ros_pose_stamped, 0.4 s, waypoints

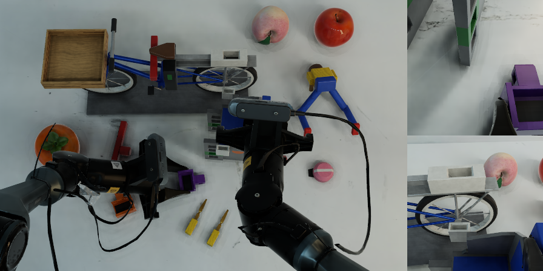R 415 -101 183, 86 -10 -51, -9 -100 5, 14. L 337 39 16, 11 -80 -59, -99 -13 -1, 38. Camera 96 -8 934, 34 1 -94, 2 -100 0
right_pose: {position: {x: 0.4145, y: -0.1005, z: 0.1834}, orientation: {x: 0.868, y: -0.027, z: 0.494, w: 0.042}}
right_gripper: {position: 0.0139}
left_pose: {position: {x: 0.3368, y: 0.0393, z: 0.0156}, orientation: {x: 0.670, y: -0.588, z: 0.342, w: 0.296}}
left_gripper: {position: 0.0379}

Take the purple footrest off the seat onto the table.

right_pose: {position: {x: 0.4157, y: -0.1008, z: 0.1748}, orientation: {x: 0.876, y: -0.021, z: 0.480, w: 0.043}}
right_gripper: {position: 0.0000}
left_pose: {position: {x: 0.3368, y: 0.0393, z: 0.0156}, orientation: {x: 0.667, y: -0.592, z: 0.341, w: 0.297}}
left_gripper: {position: 0.0527}
